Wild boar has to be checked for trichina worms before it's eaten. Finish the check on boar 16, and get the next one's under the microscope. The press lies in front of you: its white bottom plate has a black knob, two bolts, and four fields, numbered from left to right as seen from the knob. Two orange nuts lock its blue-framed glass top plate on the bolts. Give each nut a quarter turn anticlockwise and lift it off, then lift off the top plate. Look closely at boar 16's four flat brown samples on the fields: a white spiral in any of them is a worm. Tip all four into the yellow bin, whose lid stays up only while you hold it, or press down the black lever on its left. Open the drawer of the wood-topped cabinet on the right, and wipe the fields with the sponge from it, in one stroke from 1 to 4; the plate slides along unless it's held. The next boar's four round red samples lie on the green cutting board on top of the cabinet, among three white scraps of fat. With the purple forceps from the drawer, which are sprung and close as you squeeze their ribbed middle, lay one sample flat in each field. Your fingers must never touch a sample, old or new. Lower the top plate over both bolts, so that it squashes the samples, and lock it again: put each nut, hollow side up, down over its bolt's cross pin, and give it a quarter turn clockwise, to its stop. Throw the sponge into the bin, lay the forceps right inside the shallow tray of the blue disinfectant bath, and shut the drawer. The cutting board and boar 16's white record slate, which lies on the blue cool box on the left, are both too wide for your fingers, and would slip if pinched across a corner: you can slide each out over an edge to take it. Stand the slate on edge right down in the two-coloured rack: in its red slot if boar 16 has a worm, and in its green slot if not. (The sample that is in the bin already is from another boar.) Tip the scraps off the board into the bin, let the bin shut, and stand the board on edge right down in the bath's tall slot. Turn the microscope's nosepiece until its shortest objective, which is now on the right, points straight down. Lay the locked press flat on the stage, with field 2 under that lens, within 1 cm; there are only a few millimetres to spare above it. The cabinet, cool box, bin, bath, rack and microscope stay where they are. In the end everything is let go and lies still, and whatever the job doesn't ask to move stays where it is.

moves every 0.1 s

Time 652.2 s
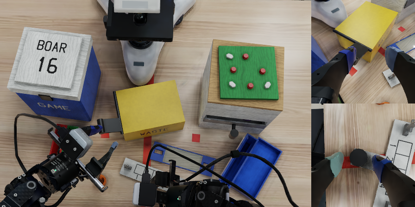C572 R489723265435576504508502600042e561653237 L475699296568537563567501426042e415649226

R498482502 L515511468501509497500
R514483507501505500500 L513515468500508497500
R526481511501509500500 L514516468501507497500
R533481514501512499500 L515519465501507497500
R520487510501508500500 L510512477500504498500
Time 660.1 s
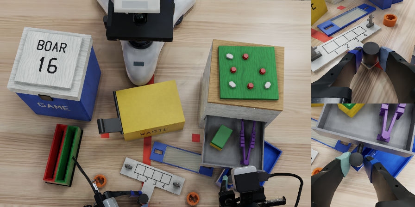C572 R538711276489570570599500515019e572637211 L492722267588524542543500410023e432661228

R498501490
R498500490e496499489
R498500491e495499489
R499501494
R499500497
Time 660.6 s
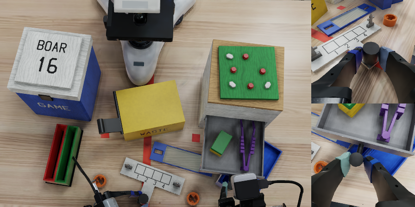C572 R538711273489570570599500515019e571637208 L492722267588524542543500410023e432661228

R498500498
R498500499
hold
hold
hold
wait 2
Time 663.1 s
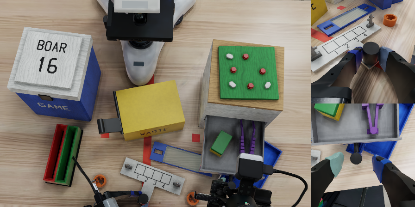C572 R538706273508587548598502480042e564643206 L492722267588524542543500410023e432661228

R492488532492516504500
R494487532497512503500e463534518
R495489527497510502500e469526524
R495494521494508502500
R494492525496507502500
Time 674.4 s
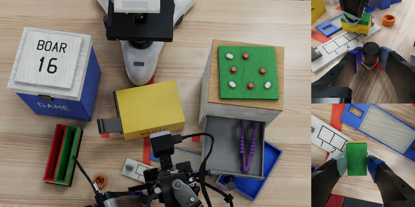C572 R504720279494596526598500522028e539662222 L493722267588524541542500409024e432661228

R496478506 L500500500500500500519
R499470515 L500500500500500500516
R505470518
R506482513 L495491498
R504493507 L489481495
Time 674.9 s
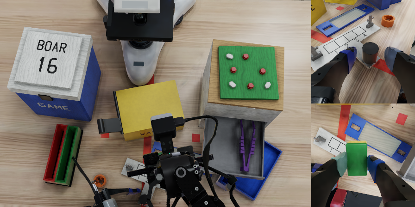C572 R504708285493596528598501521028e539662226 L491720266588525541542500409040e430659227

R502500499 L486474505499496501500
R502501499 L488471518498491502500
R502501499 L493473521500491501500
R502501499 L491479523500493501500
L487484527499493502500
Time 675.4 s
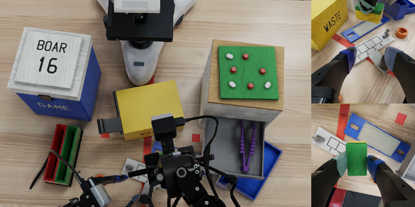C572 R504708285493596528598501521028e539662226 L485710275580530551554499416040e421653222

L483483533499493502500
L491488520500496501500
L491488520500496501460
L487487527499494502460
L483483534500493502474
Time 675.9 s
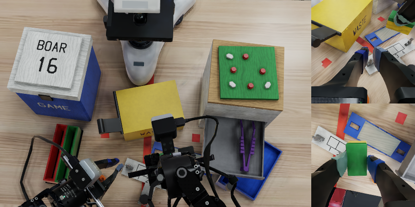C572 R504708284493596528598501522028e540662226 L479705286573535558563498422004e418651224

L490487523501496501494
L491487522501496501500
L487487526499494502500
L483481535500492503500
L490486523501496502500
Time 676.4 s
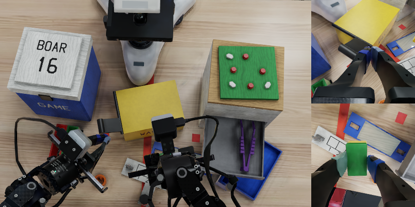C572 R504708284493596528598501521028e540662226 L473700298566539565571498429000e416650226

L492496520500493502500e506506501
L489505522498488504500e512510500
L492502518499490502500
L498499507500497501500
R494486501502494504490 L495506502
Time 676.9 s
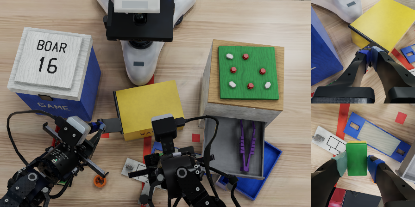C572 R504708284492596528597502523028e540662227 L470701304557543570578500437000e418652227

R487472502504488508490 L492513501
R490475503504490507490 L492512501
R490478511505489505490 L496516501
R488476519507486505490 L497522500
R487479531511484504490 L501526500
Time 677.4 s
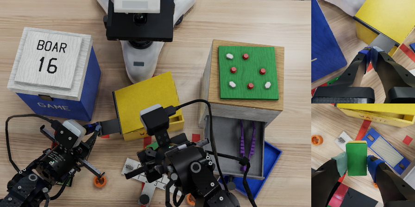C572 R497696289474591532589510545028e543662230 L467708305556541572579501438000e421654228

R490487536511484502490 L505524500
R495495526507491501490 L505515501
R499505526505495500490 L505510501
R499513530504494500490 L507509502
R500514534505494500490 L508510502
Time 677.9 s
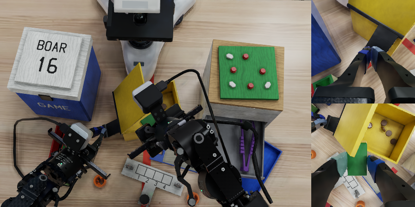C572 R496697303467587537579505561028e543661239 L470714306556542571578500438000e425657231

R500509524503497500490 L507507501
R500509519502498500490 L503504500
R498509519503497501490 L502501500
R497509517503497501490
R497507513502497501490
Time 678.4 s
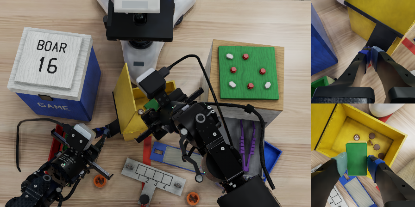C572 R497702312465585540577501564028e543659245 L470716306556542571579500438000e426658231

R497506511
R497504509501498500490
R496503507
R496503507501498500490
R496503507
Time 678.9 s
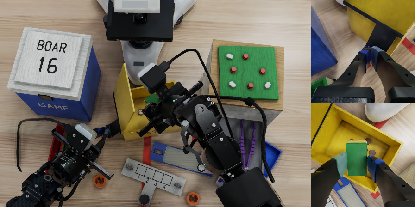C572 R497704316464584540575501566028e542659248 L471716306556542571578500438000e426658231

R496503507502498500490
R496502505
R497501502
R497499501
R496499501
R496499501
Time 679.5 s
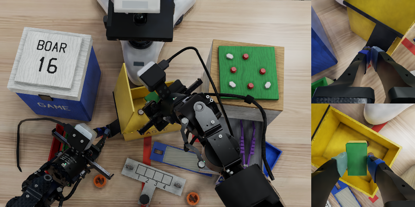C572 R497705318463584541574500567028e542658249 L471716306556542571578500438000e426658231

R497499501
hold
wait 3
R500500500500500500515
R500500500500500500515
R500500500500500500513
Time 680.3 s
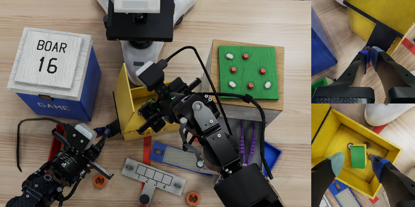C572 R496704318463583541574500567041e542658249 L471716306556542571578500438000e426658231

hold
hold
hold
hold
hold
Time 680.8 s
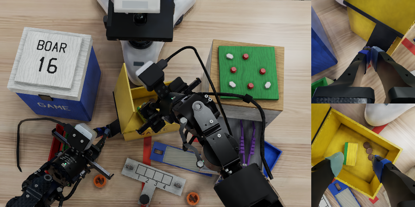C572 R496704318463583541574500567041e542658249 L471716306556542571578500438000e426658231

hold
R507488495500504498495
R513475491500508495495
R516466491501509495500
R514478495501506496500
R514478495500507496500
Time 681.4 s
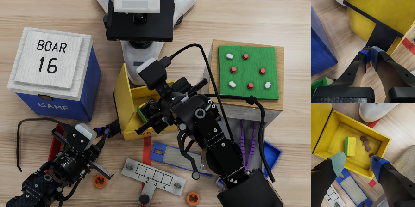C572 R500694314473586543580495560037e543659247 L471716306556542571578500438000e426658231

R517474491499509494500
R519466491501510494500
R513478495501506497500
R516481494502508496500
R524478489501511493500
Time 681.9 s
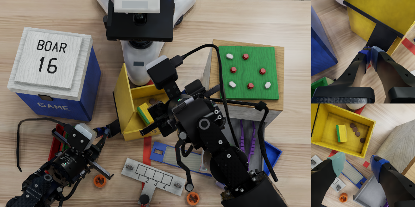C572 R508683309488588545587487548037e545658246 L471716306556542571578500438000e426658231

R523477489501510494500
R526491488505511500500 L494493499
R532502487510513505500e531497464 L489486498
R526508486505510504500e527496468 L491487498
R524511487505508503500 L493488498
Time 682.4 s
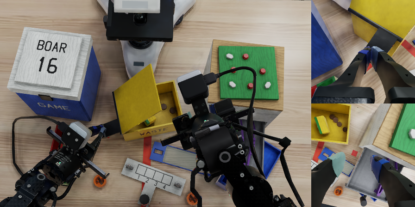C572 R520681304496583556594484531037e554657235 L469712306557542571578501437000e423656230

R525514489508509506500 L495487497
R531521483505510504500 L495485498
R531520484505510504500 L497487498
R531519485506510505500 L498489498
R532520484505510504500 L499490498
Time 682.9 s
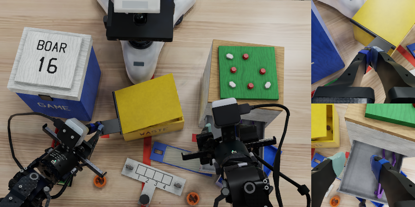C572 R531688298496573568599491515037e559652216 L469705305557541571578500437000e420654228

R531520484505511504500 L501489499
R530520485505510504500 L503489500
R527518486504509503500 L503490500
R522514489503507502500 L502492500
R515513492502506502500 L500494500
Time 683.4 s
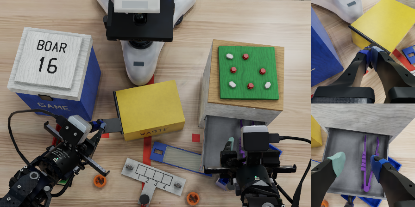C572 R543695293503566575600496500037e558647204 L471701305557543570578500437000e419653227

R511512495502506502500 L499496501
R508511496502506502500 L498498501
R507510496501505501500 L497499500
R507508497501504501500 L498498500
R507507497501504501500 L498498501
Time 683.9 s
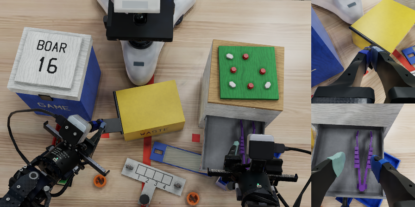C572 R545700292507563577600498492037e555648202 L470700305557543570578500437000e419652227

R507507497501504501500
R506508497501504501500
R505505498501503501500
R503503498
R502501499
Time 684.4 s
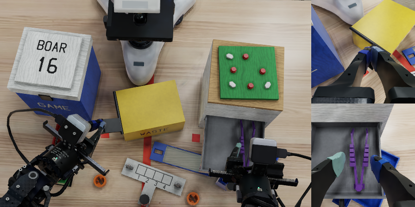C572 R547702291509561578599500489037e553649201 L470700305557542571578500437000e419652227

R502501499
hold
hold
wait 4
R500504499
R501509498
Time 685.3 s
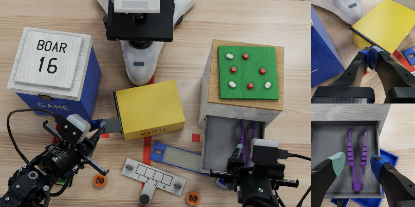C572 R548703291510562578599500488037e553649201 L470700305557542571578500437000e419652227

R500511499
R499510501
R498508502
R497507501
R497507502
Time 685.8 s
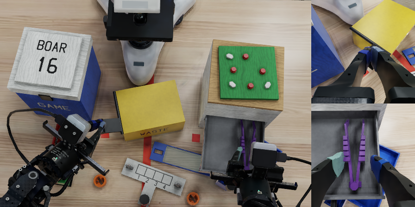C572 R548707291510562578599499487037e552650202 L470700305557542571578500437000e419652227

R497508502
R498505502
R499503501500499500488
R499501500500500500488
R499500500500500500493
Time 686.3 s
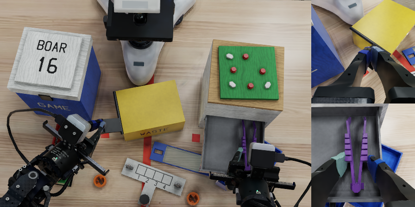C572 R548709291510562578599500488028e551651203 L470700305557542571578500437000e419652227

hold
hold
hold
R498500501500500500507
hold
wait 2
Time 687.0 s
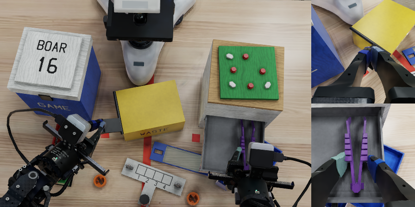C572 R547709291509562578599500488028e551651203 L470700305557542571578500437000e419652227

hold
R500496500
R500492500
R501489500
R502487500
R500484487500493499500
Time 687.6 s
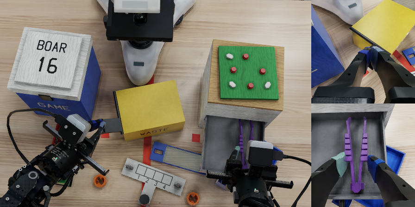C572 R546705290508563578599501489028e552649201 L470700305557542571578500437000e419652227

R498481474499487498500
R498487477499489498500
R493492481499487499500
R488494480498482499500
R487495475497480498500
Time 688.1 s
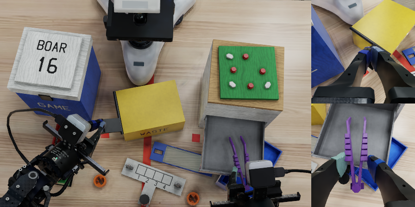C572 R542701279490566575599500513028e560638195 L470700305557542571578500437000e419652227

R487495475498480498500
R486495474498479498500
R486496474497479498500
R487497475497479498500
R487497476498479498500
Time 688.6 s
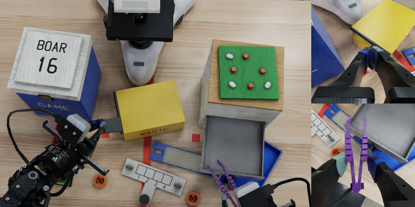C572 R535700266467569564589499547028e568627196 L470700305557542571578500437000e419652227

R489503481498479499490
R491509486498479499490
R496518493498479499491
R499524497498479499493
R502527505499480498494
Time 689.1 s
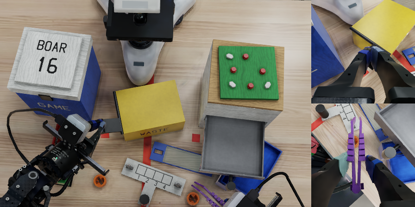C572 R530706261447571546566501575023e573628203 L470700305557542571578500437000e419652227

R502528509499480498494
R504517516499488499504
R505506521500497500500
R504500529
R504500536
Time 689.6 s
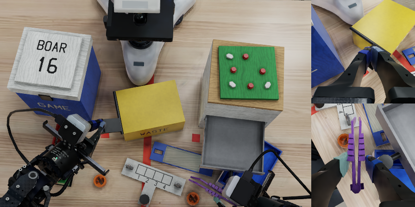C572 R531712270441573535553502585023e573637212 L470700305557542571578500437000e419652227

R505499534
R506499534e502507524
R505500532e503506526
R506499531
R506499520
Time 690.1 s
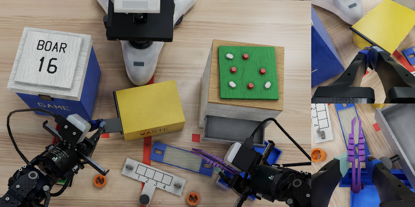C572 R533712285441572537554501584023e572642222 L470700305557542571578500437000e419652227

R505499517
R503501515e503499516
R504500517e504497518
R505500513
R506499512
